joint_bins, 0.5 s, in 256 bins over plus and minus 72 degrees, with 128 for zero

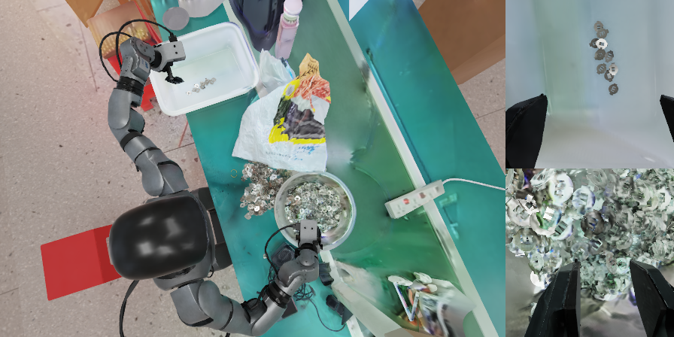R joints -41 -40 32 -2 1 40 45, 343 -100 66, 42 44 -79, 90 -33 29, 35. L joints 51 74 70 35 -15 24 -71, 68 525 171, 43 18 -89, -2 -98 -21, 79. Camera 173 9 875, 5 17 -98, 96 -29 0

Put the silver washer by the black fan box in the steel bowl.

128 128 128 128 128 128 128 120 128 128 128 128 128 128 128 255
